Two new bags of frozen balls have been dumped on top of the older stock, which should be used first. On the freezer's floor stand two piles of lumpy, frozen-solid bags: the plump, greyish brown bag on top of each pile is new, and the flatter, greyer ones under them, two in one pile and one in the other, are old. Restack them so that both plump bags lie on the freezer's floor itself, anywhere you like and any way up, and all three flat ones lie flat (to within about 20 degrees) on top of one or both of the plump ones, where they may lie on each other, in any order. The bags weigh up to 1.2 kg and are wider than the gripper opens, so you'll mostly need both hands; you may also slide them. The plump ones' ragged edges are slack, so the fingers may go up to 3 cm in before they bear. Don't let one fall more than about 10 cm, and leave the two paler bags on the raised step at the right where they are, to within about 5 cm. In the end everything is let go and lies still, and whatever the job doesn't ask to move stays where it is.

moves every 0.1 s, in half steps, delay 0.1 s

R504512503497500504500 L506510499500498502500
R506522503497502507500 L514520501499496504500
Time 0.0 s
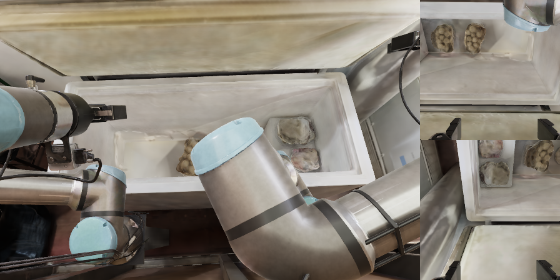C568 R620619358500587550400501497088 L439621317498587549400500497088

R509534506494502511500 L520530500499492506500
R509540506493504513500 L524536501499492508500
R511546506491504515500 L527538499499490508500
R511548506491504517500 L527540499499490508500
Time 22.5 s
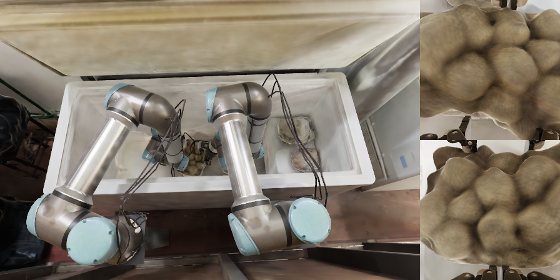C568 R489848356468594487510517598008 L456849361525596484492486401068

R482494507 L520496500
R484494507 L520496500
R486494508 L518496501
R488488508 L516490501
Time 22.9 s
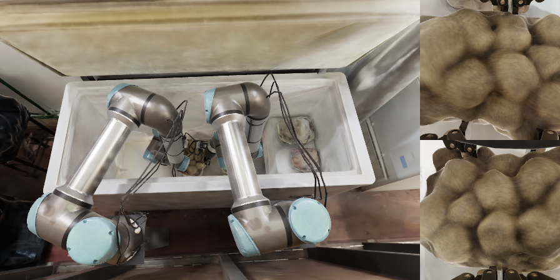C568 R488848356469594486510518598008 L457849361524596484493486401068

R488482510 L516484503
R488470510 L516472503
R488460510 L516462503
R488456510 L516458503
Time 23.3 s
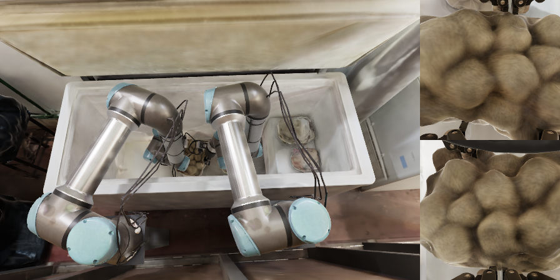C568 R488846356469594486510518598008 L457848361524596484493486401068

R488464510 L516466503
R488472510 L516474503
R488480510 L516482503
R488486510 L515486505
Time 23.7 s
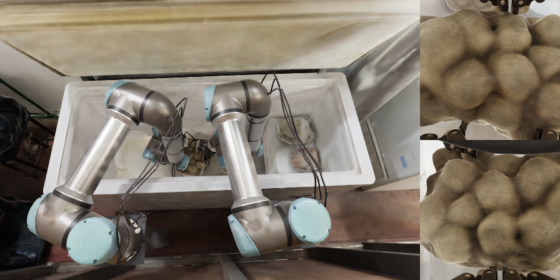C568 R488843355469594486510518598008 L457845361524596484493486401068

R488488512 L515490505
R488490512 L515492505
R488490512 L515492505
R488490510 L515492505
R488490510 L516492503
R488490510 L516492503
R488490510 L516492503
R488490510 L516492503
R488492510 L515492505
R488492512 L515492505
R475492512 L503494505
R466494510 L491496504
R455496510 L479498504
R446498508501498504500 L469500502
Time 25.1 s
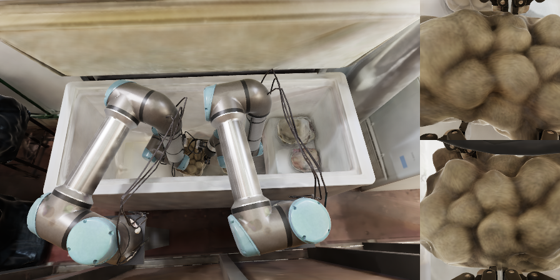C568 R487843356469594486510518598008 L456844361524596484492486401068

R440500507 L464502499
R438500505 L462502499500498498500
R438500505500496502500 L462504497
R436500506 L460502498
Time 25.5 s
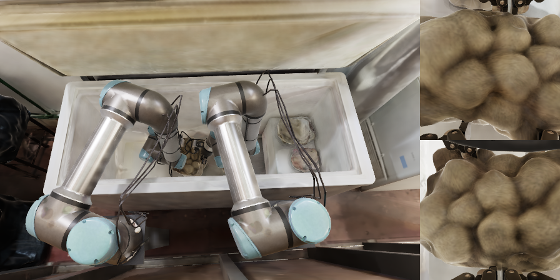C568 R482844356468594486510518598008 L450845361524596484493486401068

R436498506 L460502498
R440498507502496502500 L462502499
R438498507 L462502499500498498500
R437498508 L462502499
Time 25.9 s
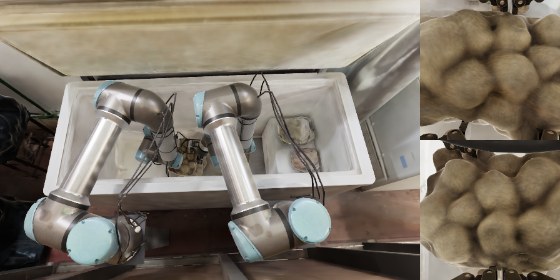C568 R477844356469594485509518598008 L445846361525596485494486401068

R435498508 L460504498
R435498508502496502500 L460504498
R438498507 L462502497500498498500
R438500507 L462504497
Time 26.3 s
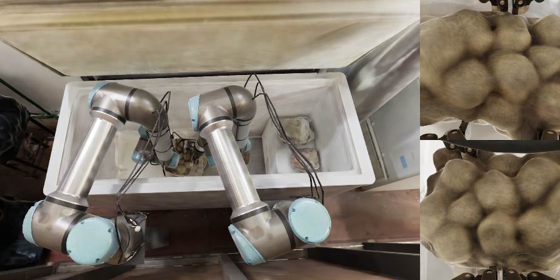C568 R471845356469594485507518598008 L439846361525596485495486401068

R437500508 L462506497
R437502508501496504500 L462508499500498498500
R435504508 L460510498
R437504508 L464510499
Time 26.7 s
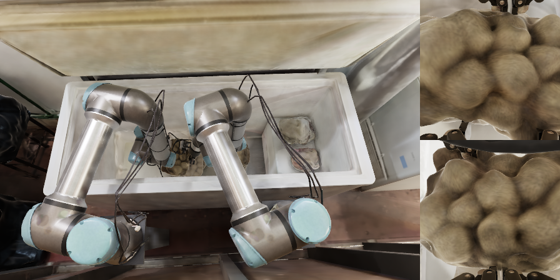C568 R466846356469594485506518598008 L434847361525596486496486401068

R439506509 L464514497500498498500
R439508509502496502500 L466516498
R439510509 L466520498
R439512509 L464520497498498498500
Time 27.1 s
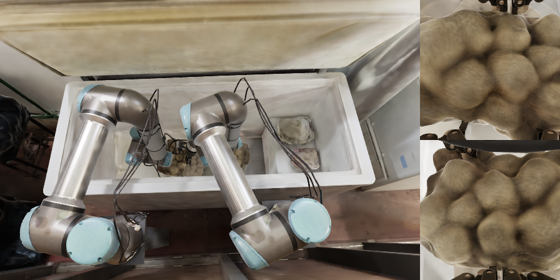C568 R461847357469594485505518598008 L429849361525596486497487401068

R440514507 L466520498
R438520507 L466522498
R440522507500498502500 L467524500
R444522508 L469526500500498498500
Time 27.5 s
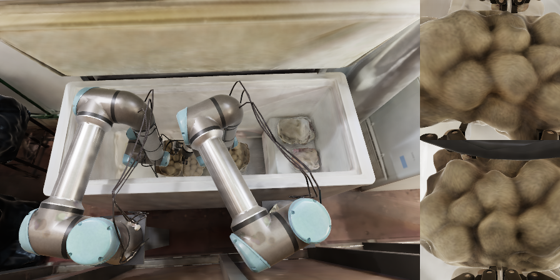C568 R456850357469594484504518598008 L424852360525596486498486401068

R446522508 L471526501
R446520506502496502500 L472526499
R446520506 L472526499
R446520508 L472526499
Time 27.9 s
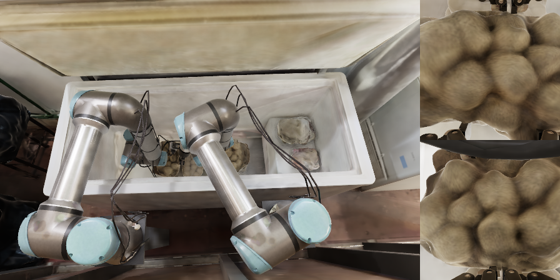C568 R451853357470594484504518598008 L419855360525596486499486401068

R444522508 L472528499500498498500
R442522507 L470528498
R444520508502496502500 L472528499
R446520508 L472528499
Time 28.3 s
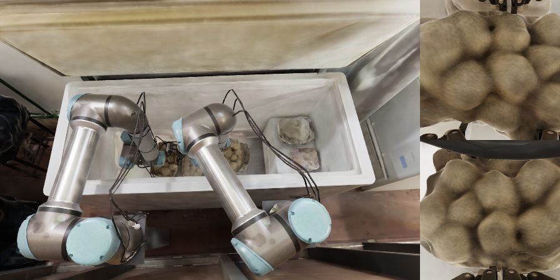C568 R447857357470594484503518598008 L415859360525596487500486401068

R444520508 L472528499
R442520507 L470528498500498498500
R442520507 L470528498
R446518508 L472526499
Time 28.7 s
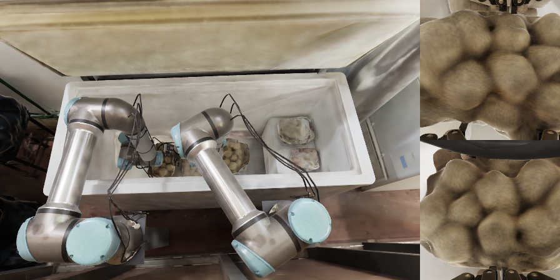C568 R442860357470594483502518598008 L410862360525596487500486401068

R446520508499498504500 L474528499
R446522508 L474530497
R446524508499496504500 L474532497498498498500
R448522506 L476532498
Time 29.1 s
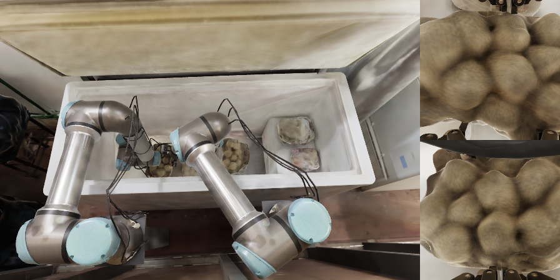C568 R438864357470594483501518598008 L406866360525596488501487401068

R456518506 L484528497
R462514507 L490524498
R468510506 L496520499
R473508505 L500518498
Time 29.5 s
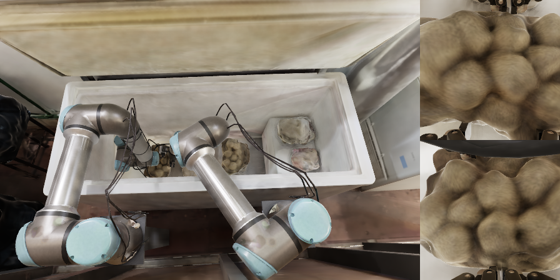C568 R435868357470594482500519598008 L403870359526596487502486401068

R475508505 L502518498
R477506506 L504518499
R477502506 L504514499
R479500504 L507510497
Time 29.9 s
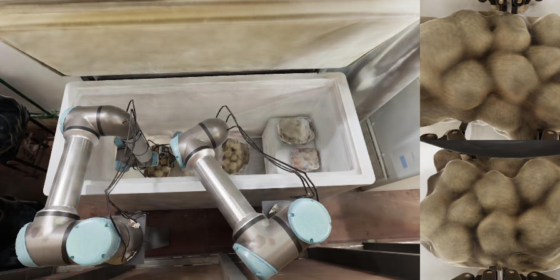C568 R434870358470594482500519598008 L402871360526596487502486401068

R487498504 L500504498
R494500501 L496502497
R498500500 L492500499
R505502497 L488500498
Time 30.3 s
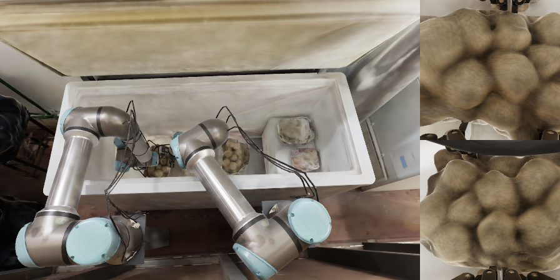C568 R434870357470594482500519598008 L402872360526596487502486401068

R509504498 L488500498
R513492496 L488488500
R517480497 L486478499
R518468499 L484466501
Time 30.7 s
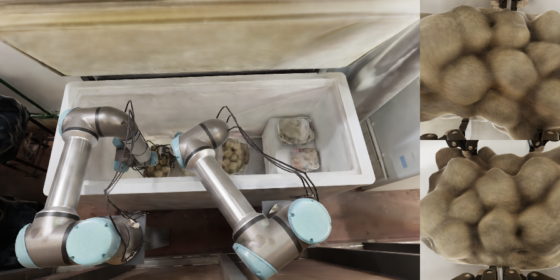C568 R435870356469593482499518598008 L400872359527595487502486401068

R515456505 L483456503
R511460506 L486462501
R507470505 L489470502
R503480507 L493480503
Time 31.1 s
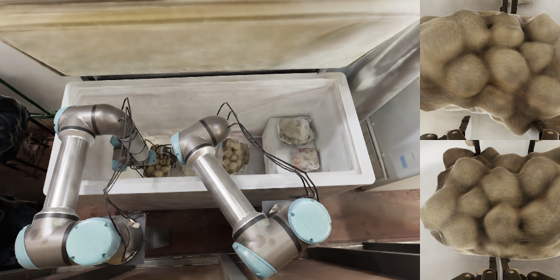C568 R437866356469593482499518598008 L399868359527595487502486401068

R501486506 L497488504
R501490506 L499494504
R499494506 L500496502
R499496504
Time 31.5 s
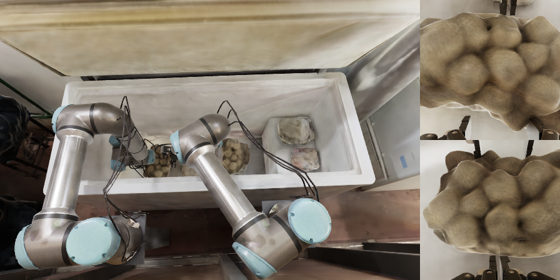C568 R437865357469593482499518598008 L398866359527595487502486401068

hold
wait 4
R502492498 L502488500
R504482499 L504476501
R508470500 L506466501
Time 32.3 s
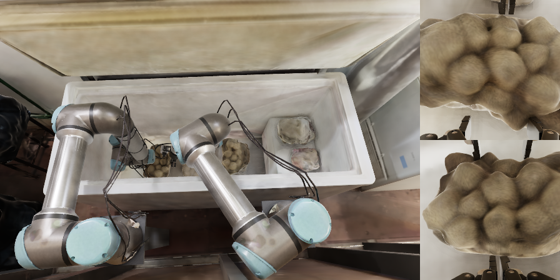C568 R437864357469593483499518598008 L398866359527596487502486401068

R508462500500500498500 L508458501
R510458500 L508454501
R510460500 L508456501
R518468501 L516462501
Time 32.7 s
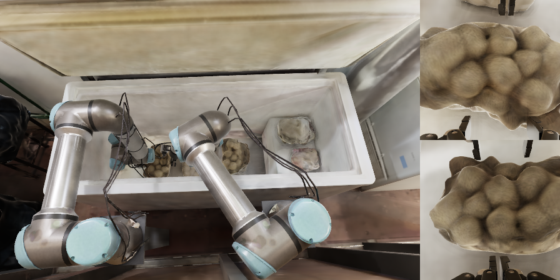C568 R438860357469594483500518598008 L399861359526596487502486401068

R528474501501500496500 L524470502502502500500
R536480501 L530474502
R545484500501502494500 L536478503
R547486501501502494500 L538480503
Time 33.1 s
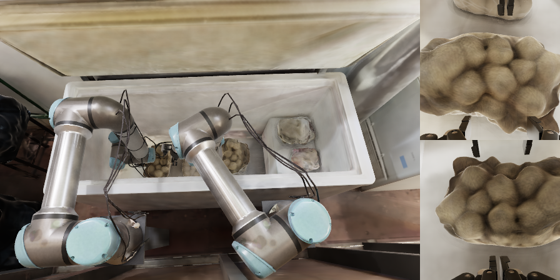C568 R441857357470594483500518598008 L401857359526596487501486401068

R545488500501502494500 L536482503
R545490500 L536484503502502500500
R547492501501502494500 L538486503
R549492501 L538488503
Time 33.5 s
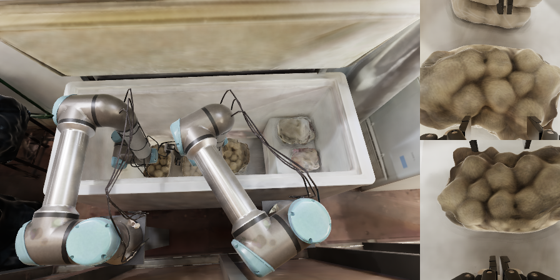C568 R447855357472595483501517598008 L406855360526596487500487401068

R549494501499502494500 L540488502502504500500
R551494501499500494500 L540488502
R546494503 L538490503
R546494503499500494500 L538492503
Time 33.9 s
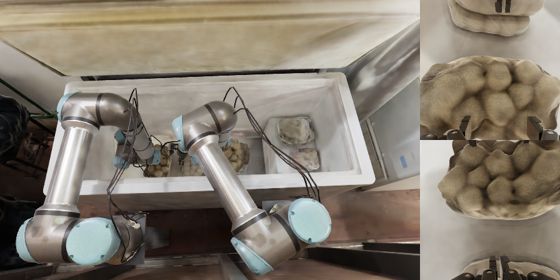C568 R452855357474595484502517598008 L410854360526596488499487401068

R547494501 L538494503502502498500
R549494501501502494500 L540494504
R549496501501502494500 L540494502
R551496501501502494500 L542496502502502500500
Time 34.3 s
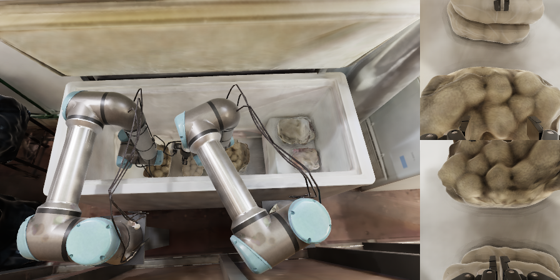C568 R458854358477596484503518598008 L415853360526596488498488401068

R547496501 L538496501
R547496501499502494500 L538498503500504500500
R547498501 L538498503
R549498501499502494500 L538498503
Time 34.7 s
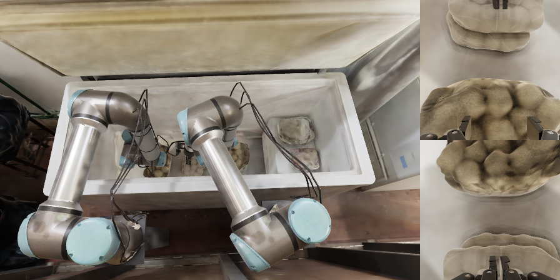C568 R464854358479596484504517598008 L420853360525596488497488401068

R549498501 L540498504502502500500
R551498501499500494500 L542500504
R547498501 L538500503502502500500
R547498501501500494500 L538502501
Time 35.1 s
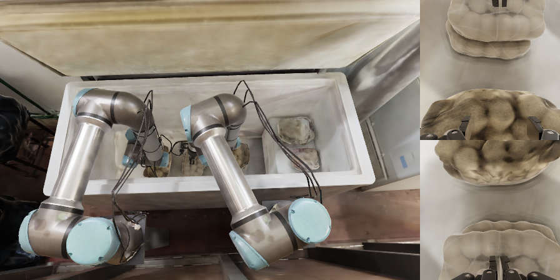C568 R470854358481597484505518598008 L425852361525596488496489401068

R547498501 L537504499500502500500
R549498501501502494500 L539506497500502500500
R551498501499502494500 L539508497500504500500
R551498501499502494500 L541508498
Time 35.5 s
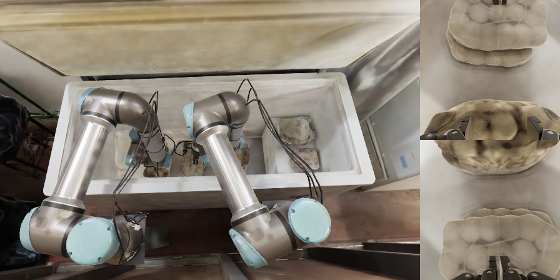C568 R475854358483597484505517598008 L429852361525596488495489401068

R547498501 L539508499
R547498501499502494500 L539508499502502498500
R547498501 L539508499
R547498501 L539508499
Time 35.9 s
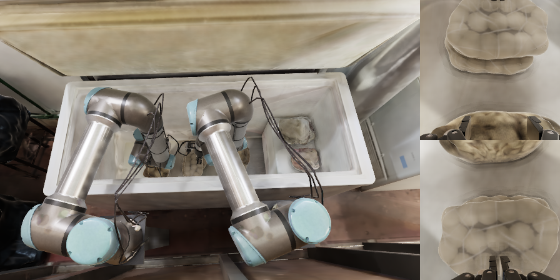C568 R481854358485598484506517598008 L434853361525596489493490401068

R547498501501502494500 L537510499502502500500
R545498500 L535508500
R541498500 L533508500
R536498501499500496500 L529508499
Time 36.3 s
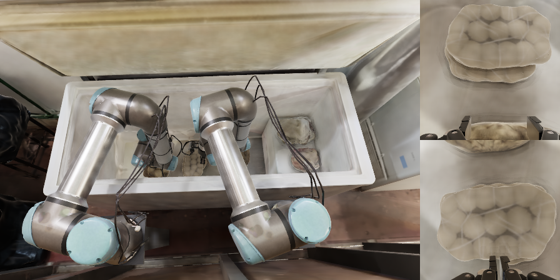C568 R486853358487598484507517598008 L438854362525596489493491401068

R533498500 L527508499500502500500
R530498502499500496500 L523508498
R529500499 L521506498
R527500499 L520506500
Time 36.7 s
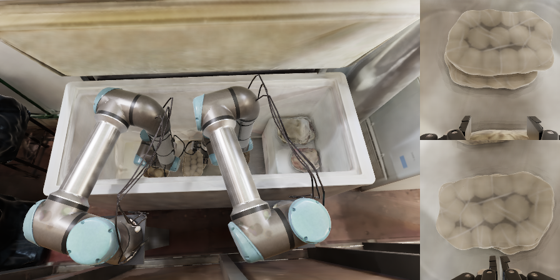C568 R490853358488598484508517598008 L441854362525596489492491401068

R525500499 L518506499
R520500500500500498500 L516506499
R518498499 L514506499500502500500
R516498499501500496500 L514504499
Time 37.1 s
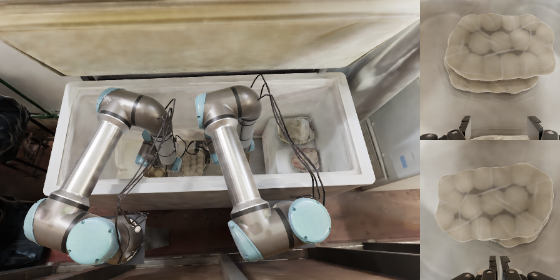C568 R492853358489598484508517598008 L443854362525596489492491401068

R516498499 L513504498
R514498501 L511504498
R514498501 L511504498
R512500500 L509504498
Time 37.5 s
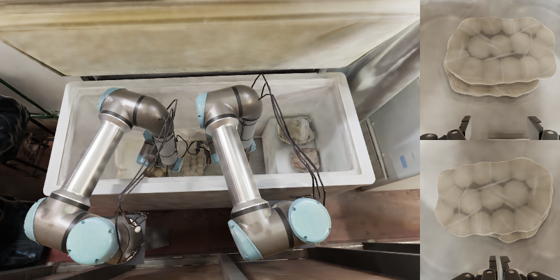C568 R494853358490598484508517598008 L445855362525596489491491401068

R510500500 L509504498
R510500500 L507504497
R510500500 L507504497
R511500498498502498500 L506504499
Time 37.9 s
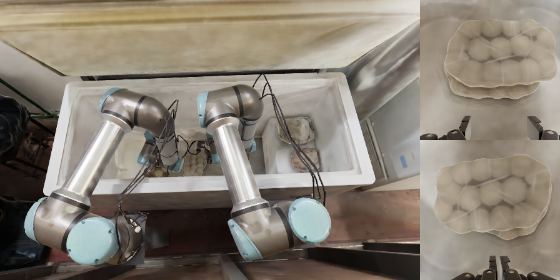C568 R496853359491598484508517598008 L446855362525596489491491401068

R511500498 L506504499
R511500498 L506504499
R509500498 L507504497
R509498498 L507504497
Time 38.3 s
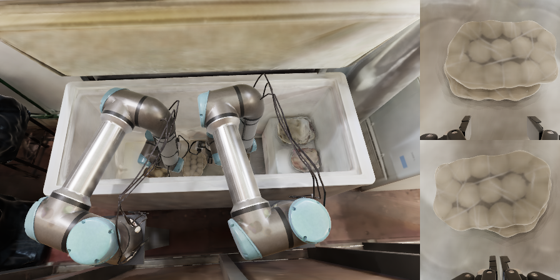C568 R497853359491598484509517598008 L447855362525596489491491401068

R509498498 L507504497
R509498498 L506504499
R506498499 L504504499
R504498499 L502504498
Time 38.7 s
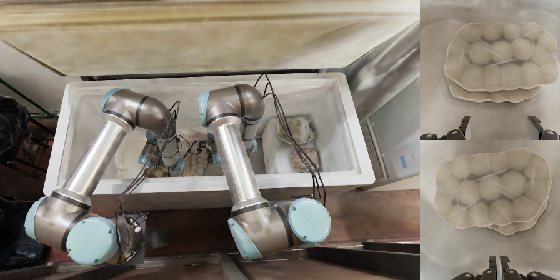C568 R498853358491598483509517598008 L448855362525596489491491401068

R504500501 L500504498
R502500500 L500504498
L500504498
hold
hold
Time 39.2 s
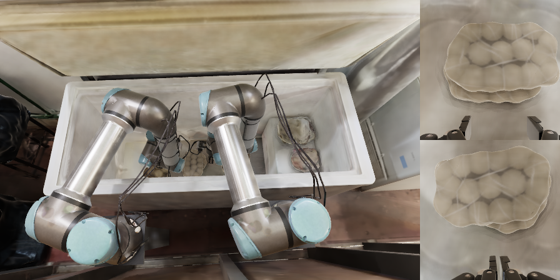C568 R498853359491598483509517598008 L448855362525596489491491401068

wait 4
R500512500 L500510500502502498500
R498524500 L502522500
R498534500 L502534498
R498544498 L502542498
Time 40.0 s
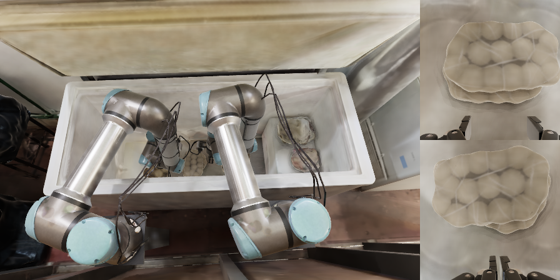C568 R498855359491598484509517598008 L448857362525596489490491401068

R498548498 L502546498
R496550497 L502548498
R496550497 L502548498
R497552495 L502548498
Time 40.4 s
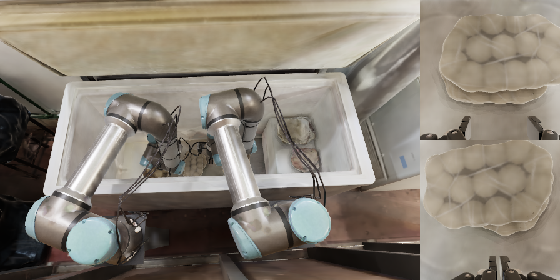C568 R498860359491598484509517598008 L448863362525596490490492401068

R497552495 L502550498
R497552495 L502550498
R496552497 L504550499
R496550497 L504550499
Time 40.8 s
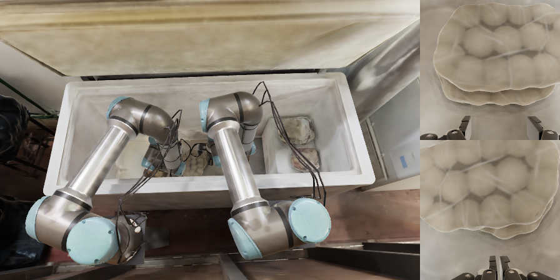C568 R497865359491598484509517598008 L448868362525596490490492401068

R496550497 L504548499
R496550497 L504550499
R496546497 L504542499
R494542497 L504540499
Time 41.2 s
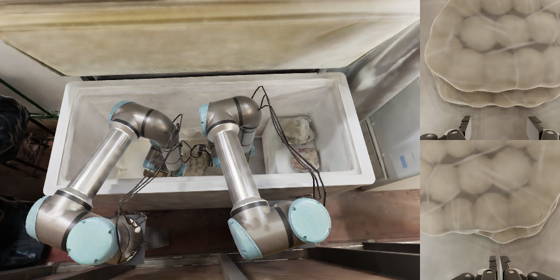C568 R497871359491598484509517598008 L449874362525596490490492401068

R494538497 L504536499
R491528496 L509526498
R487520495 L513518498
R482512497 L519510497
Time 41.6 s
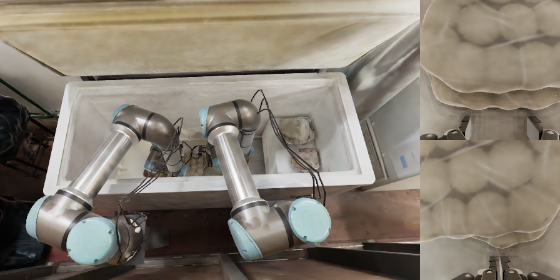C568 R496875359491598484509517598008 L450878362525596490490492401068

R480508496 L521504498
R478504500 L524500501
R477500502 L524496502
R482500501 L520496504
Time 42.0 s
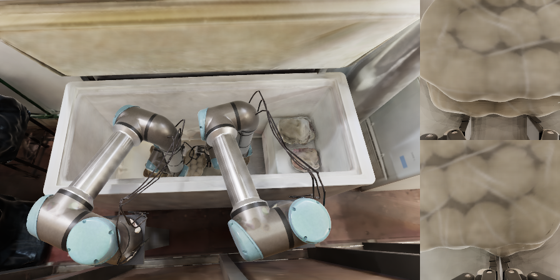C568 R494876359492598484509517598008 L452879361525596490490492401068

R484500501 L518494503
R486492501 L515488505
R487484504 L515480505
R487472504 L515468507
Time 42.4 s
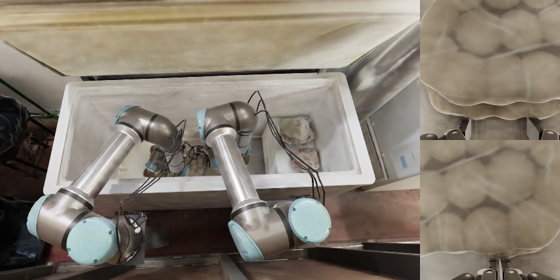C568 R494876359492598483510517598007 L452879361524596489491491401068

R487462506 L517458509
R489454506 L517450509
R487450506 L517446509
R487458506 L517454509
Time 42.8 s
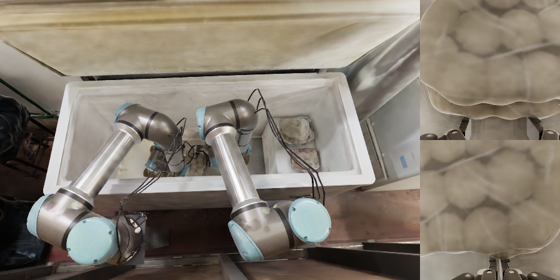C568 R494872359493598483510518598007 L452875361524596489491491401068

R487456506 L517452509
R487456506 L515452509
R487452506 L515448509
R487448506 L515444509
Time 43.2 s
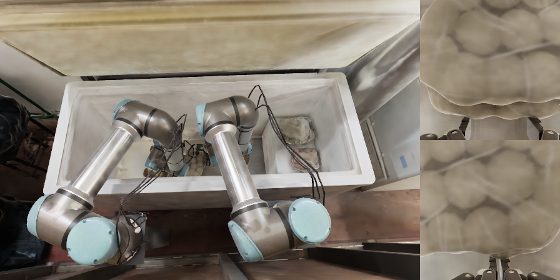C568 R494867359493598483510518598007 L452870361524596489491491401068

R487448506 L515444509
R487460506 L515456509
R487472506 L515468509
R487482506 L515478509
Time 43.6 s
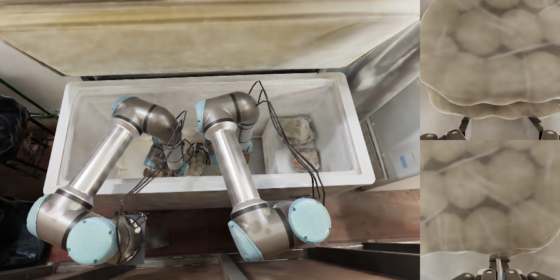C568 R494862359493598483510518598007 L452865361524596489491491401068

R487488506 L515484509
R487492506 L515488509
R487494506 L515490509
R487496506 L515490509
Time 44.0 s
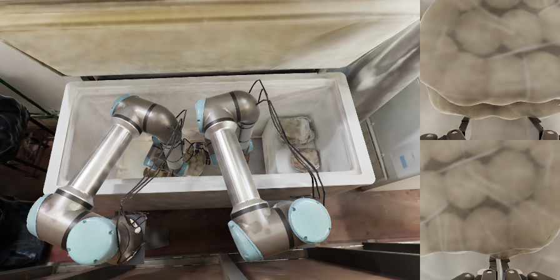C568 R494861359493598483510518598008 L452864361524596489491491401068

R486496508 L515492509
R486496508 L515492509
R486496508 L515492509
R487496506 L515492509
R487496506 L515492509
R487496506 L515492509
R487496506 L515492509
R476490508 L502488509
R464486507 L492484509
R454482508 L480480508
R444478506501500504500 L470478507
R442478507 L468478506
R440476507501500506500 L466476508
